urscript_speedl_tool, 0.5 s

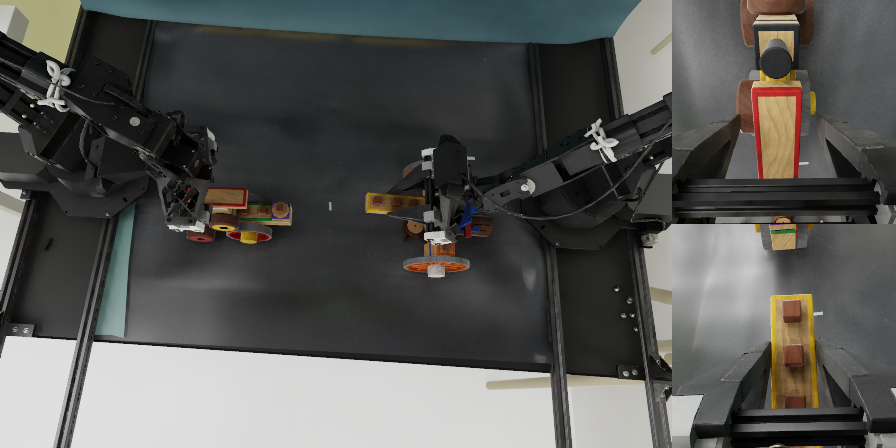R 104 673 229, -84 55 2, 3 1 100, 31. L -203 647 230, 0 100 0, 3 0 100, 55. Camera 811, 1 96 27, 100 -1 0

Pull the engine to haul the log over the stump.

speedl(in_tool([0.000, 0.000, 0.000, 0.00, 0.00, 0.00]), a=5) # right
rq_move(255) # right
speedl(in_tool([0.000, 0.001, -0.002, 0.00, -0.01, 0.00]), a=5) # left
rq_move(255) # left
